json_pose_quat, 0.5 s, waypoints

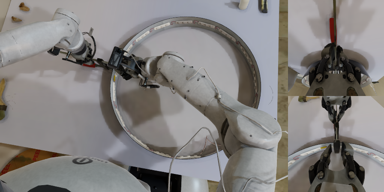R 458 123 78, 15 90 -42, 99 -17 0, 31. L 484 259 69, 3 14 -99, 98 -18 0, 2. Camera 174 -185 845, 22 23 -95, 15 -97 -20
{"right": {"position": [0.458, 0.123, 0.078], "rotation": [0.349, -0.643, -0.542, -0.413], "gripper": 0.031}, "left": {"position": [0.484, 0.259, 0.069], "rotation": [0.044, -0.765, -0.640, -0.054], "gripper": 0.002}}

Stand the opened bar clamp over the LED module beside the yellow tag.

{"right": {"gripper": 0.032}, "left": {"position": [0.484, 0.259, 0.063], "rotation": [0.045, -0.765, -0.640, -0.053], "gripper": 0.000}}
